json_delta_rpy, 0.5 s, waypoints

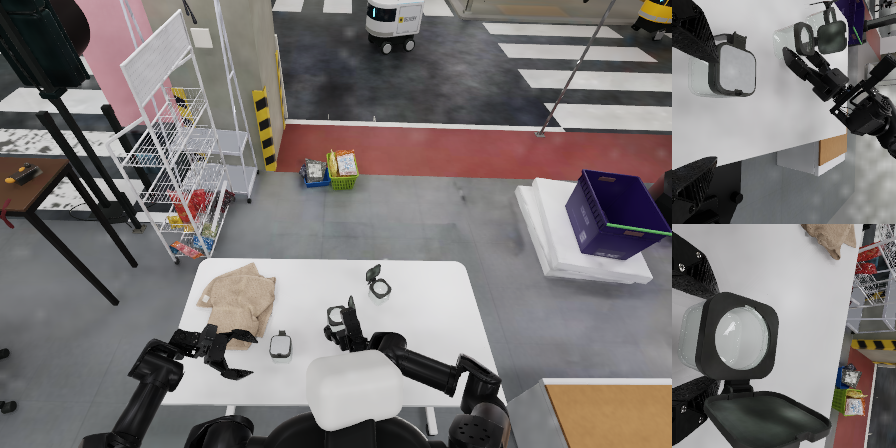R 500 13 42, 70 29 -65, 37 -93 -1, 75. L 329 276 134, 2 -87 -50, -100 -2 0, 92. Camera -63 33 1251, 66 0 -75, 2 -100 2

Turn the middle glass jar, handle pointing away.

{"right": {"position": {"x": -7.5, "y": -3.8, "z": 4.7}, "rotation": {"roll": 0.0, "pitch": -0.9, "yaw": 20.9}, "grip": 0.67}, "left": {"grip": 0.99}}
